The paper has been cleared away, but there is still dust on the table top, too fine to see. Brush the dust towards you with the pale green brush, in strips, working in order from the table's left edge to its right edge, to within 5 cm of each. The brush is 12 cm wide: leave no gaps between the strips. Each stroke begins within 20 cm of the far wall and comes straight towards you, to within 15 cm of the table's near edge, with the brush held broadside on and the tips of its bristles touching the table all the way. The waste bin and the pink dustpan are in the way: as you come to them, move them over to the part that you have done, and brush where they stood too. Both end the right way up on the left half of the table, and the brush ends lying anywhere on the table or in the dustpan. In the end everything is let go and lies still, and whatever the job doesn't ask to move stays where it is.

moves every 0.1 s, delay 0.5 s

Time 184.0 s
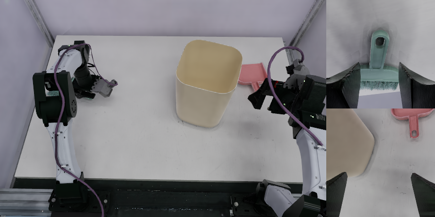C560 R580690370481553583595530503096 L411735406500600498470498405056

L500506499
L500505499
L500505499
L500505499
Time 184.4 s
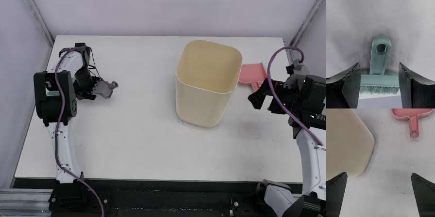C560 R580690370481553583595530503096 L411738406500600498471499404056

L500505498
L500505497
L500505497
L500505497
L500505497
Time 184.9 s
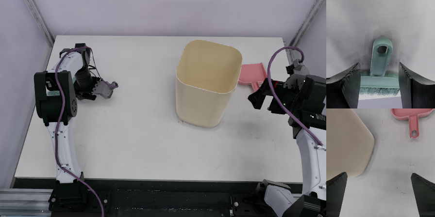C560 R580690370481553583595530503096 L411739407500600499471499404055

L500505497
L500505497
L495503499
L490501501
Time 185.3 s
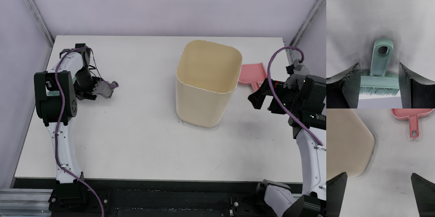C560 R580690370481553583595530503096 L411739407500600500473500404055

L484500504498500500495
L478499508499500500495
L476500509
L479501507
L488501503498503500500
L493501501498503500500
L496501500498503500500
L497501500498503500500
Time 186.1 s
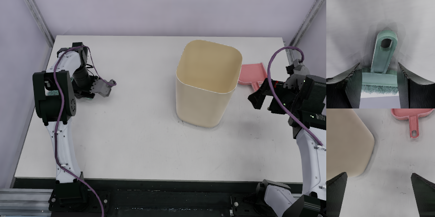C560 R580690370481553583595530503096 L407739408500600500475500403051

L497501500498503500500
L497501500498503500460
L497501500499502500460
L497501498499501500461
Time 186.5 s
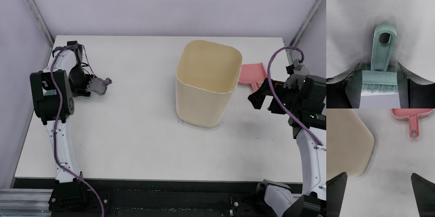C560 R580690370481553583595530503096 L404739410500600500475500403051

L499501499500501500476
L500501499499500500476
L500501499500500500476
L500495499
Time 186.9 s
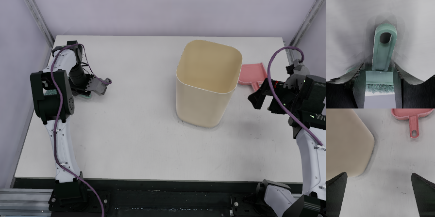C560 R580690370481553583595530503096 L404739410500600500474500404033

L500489499
L500479498
L501469497
L503454492499499495490
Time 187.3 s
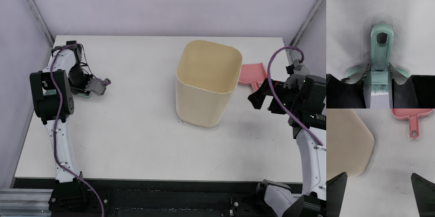C560 R580690370481553583595530503096 L403739410500600499472499404025

L506443487499500490490
L508426479498500484490
L509413471497500479490
L507411477505488482490
L506416483512477485490
L503431492520462488490
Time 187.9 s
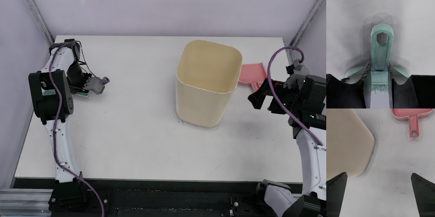C560 R580690370481553583595530503096 L403735408502600496473496404025

L500439504526450490490
L494445517532443489490
L487446531537439487490
L483446540541439482490
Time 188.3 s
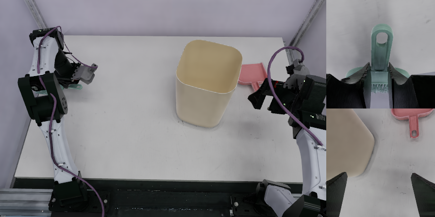C560 R580690370481553583595530503096 L400718405518598495478499402025

L481445544544440478490
L482443546546444473490
L484440547550448469490
L483436549552455465490
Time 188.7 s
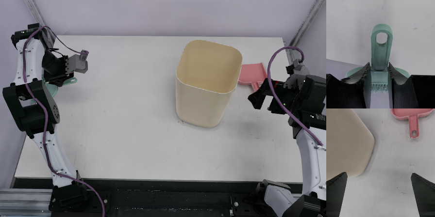C560 R580690370481553583595530503096 L399707401522596518521513403025

L481432551555460463490
L480432550553469466490
L483434547551476470490
L491436539543485478490
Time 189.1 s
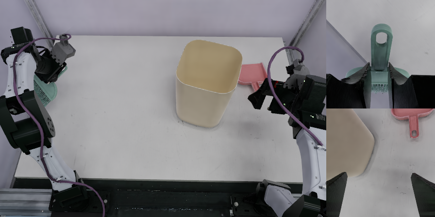C560 R580690370481553583595530503096 L392703406516583554573527437025

L496439532537491485490
L500444524529496492490
L502454517522498496490
L503462512516500499490
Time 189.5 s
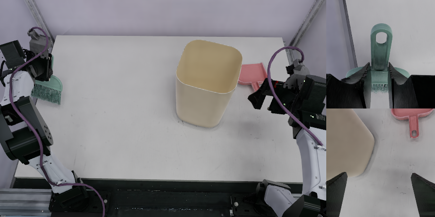C560 R580690370481553583595530503096 L385701414507557582598512482025

L503467509513500500490
L504470508512501501490
L503471507511501502490
L503473506510501502490
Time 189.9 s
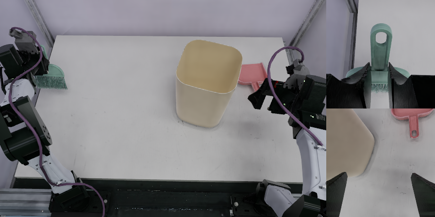C560 R580690370481553583595530503096 L383695421504536593600499497025

L503476505509501503490
L503479504507501503490
L502483502505501503490
L502486501503500502490
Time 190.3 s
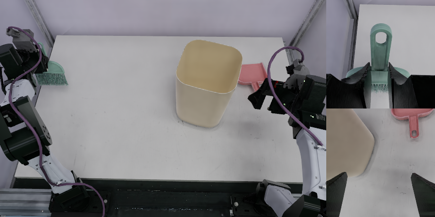C560 R580690370481553583595530503096 L383692422503532595600496498025

L501489499
L501493500
L500497500
hold
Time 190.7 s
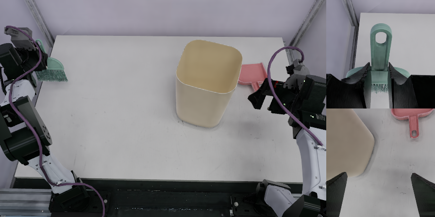C560 R580690370481553583595530503096 L383689423504526596600497497025

L499503500
L499503500
L499503500
L499503500
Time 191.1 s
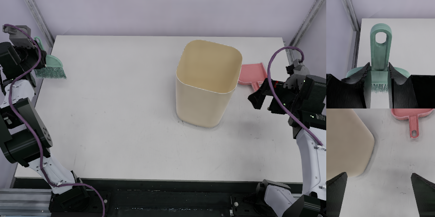C560 R580690370481553583595530503096 L383686423503523597600498497025

L499502500
L499502500
L499502500
L500502500
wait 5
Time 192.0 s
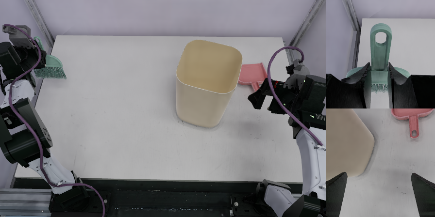C560 R580690370481553583595530503096 L383686423503524597600498497025

L501493513502500501490
L502486525504500502490
L502487550504500503490
L501497568503500501490
L498513583
L498526587497499497490
L497525578497498497490
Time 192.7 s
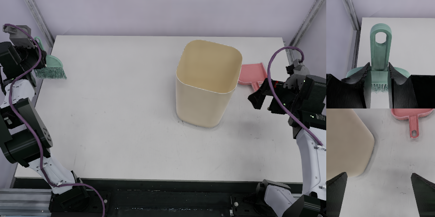C560 R580690370481553583595530503096 L383685424503523597600499498025

L497521568497497497490
L496522549496497497490
L495523537497497498490
L495533518496498497490
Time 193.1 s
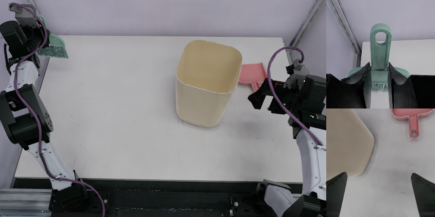C560 R580690370481553583595530503096 L385679446505516599600503495025

L495540507495498497490
L496545498495499497490
L496548495496499498490
L497550486495499498490
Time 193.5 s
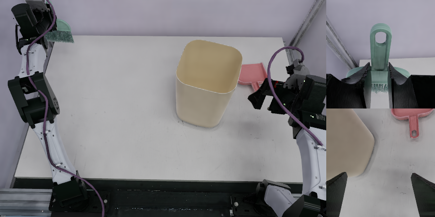C560 R580690370481553583595530503096 L386681468505515599600503495025

L497542480496499498490
L498521469
L497495461504500501490
L497484447504501502490
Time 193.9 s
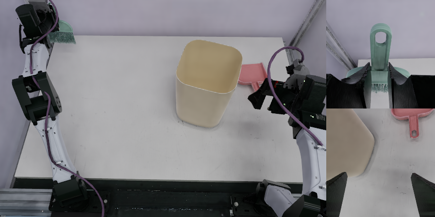C560 R580690370481553583595530503096 L385689470504519598600502496025

L494485440505502502490
L493488432505502502490
L495492427505503502490
L497497423503503502490
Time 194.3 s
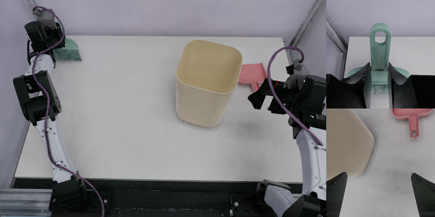C560 R580690370481553583595530503096 L387707464504527596600498497025

L500503422502504501490
L501508420500504500490
L502514419499505499490
L504519417497505498490
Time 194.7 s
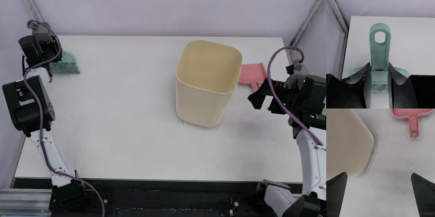C560 R580690370481553583595530503096 L386707444503529596600496498025

L506525415495505496490
L510528413494505495490
L514530411492506493490
L517532411491506491490
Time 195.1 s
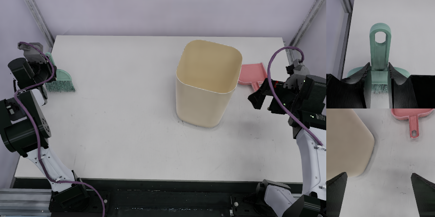C560 R580690370481553583595530503096 L385707420503528596600496498025

L520534413490506489490
L523535418490506487490
L526536423490505486490
L525535431491504486490
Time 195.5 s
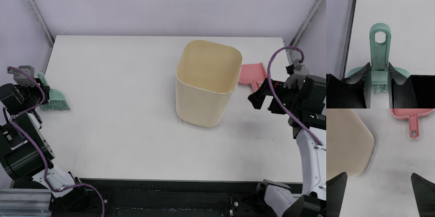C560 R580690370481553583595530503096 L383707395503526596600496498025

L524534438492502485490
L522523455494503487490
L520511469497504490490
L514483484500506495490
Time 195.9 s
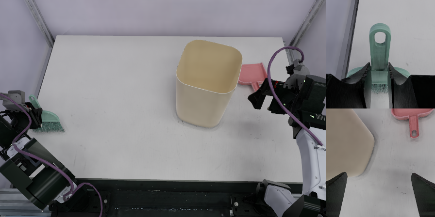C560 R580690370481553583595530503096 L381707372501527596600496500025

L506456493504506501490
L504458498505506502490
L507472500505506501490
L512497498503505495490
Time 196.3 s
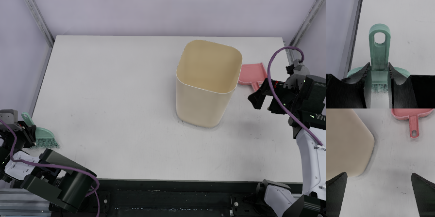C560 R580690370481553583595530503096 L379707356499528596600497502024

L512509498501504492490
L510507498501504493490
L509507498501504493490
L508507499501503494490
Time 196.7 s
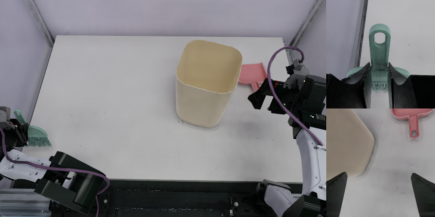C560 R580690370481553583595530503096 L378695354498527596600504501024

L506505499501502496490
L504503500
L503503500
L501502500
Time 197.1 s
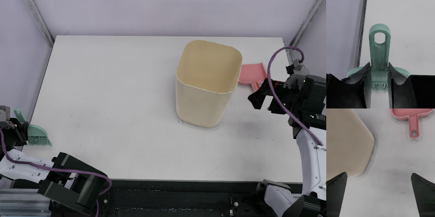C560 R580690370481553583595530503096 L379694354500526597600502499024

hold
hold
hold
hold
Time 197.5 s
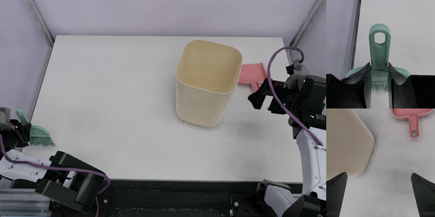C560 R580690370481553583595530503096 L381695354504525597600498497024

hold
L498499500
hold
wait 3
L503496514
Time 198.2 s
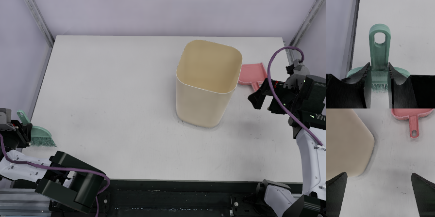C560 R580690370481553583595530503096 L381696353504525597600497496024

L507491529
L513491555
L515492574
L512494589502493500490
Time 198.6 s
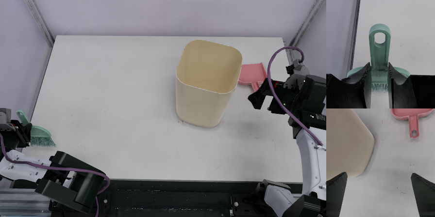C560 R580690370481553583595530503096 L381696354504525597600498496024

L506496596502489499490
L501485601505486501490
L498468606510486505490
L498453609514486507490
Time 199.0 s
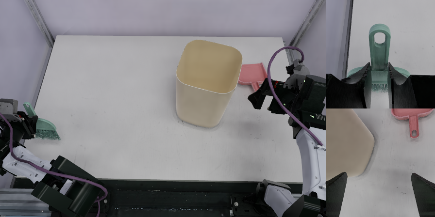C560 R580690370481553583595530503096 L387695363510525596599498490024

L501450609515487506490
L505452606514488504490
L508454604513489502490
L511460603511490501490
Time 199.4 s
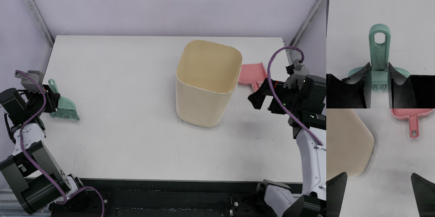C560 R580690370481553583595530503096 L398700390516531594599493486024

L513466603509491500490
L510478592505492500490
L506489580502492499490
L499502558500492499490
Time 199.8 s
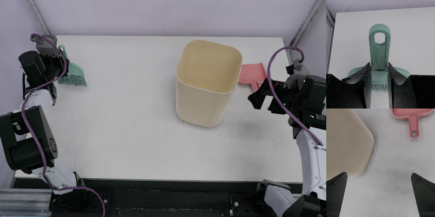C560 R580690370481553583595530503096 L404691423511524597599499489024

L496509544499493499490
L495516524499494499490
L495516512500495500490
L497519502501495500490
